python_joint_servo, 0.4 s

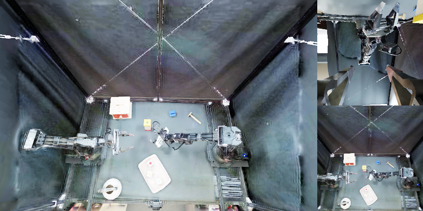R joints -9 14 27 -68 6 93, 96 28 75, 21 69 -69, -84 49 24, 61. L joints 4 -44 73 -3 -25 0, 27 158 236, 8 -99 -8, 100 9 -4, 61. Camera -175 8 1144, 44 -1 -90, 1 -100 2
right.servo_j([-0.163, 0.241, 0.466, -1.190, 0.107, 1.622])
right.gripper.move(0.061)
left.servo_j([0.078, -0.765, 1.283, -0.056, -0.444, 0.008])
left.gripper.move(0.061)

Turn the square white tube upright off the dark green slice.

right.servo_j([-0.397, 0.198, 0.562, -0.971, -0.275, 1.073])
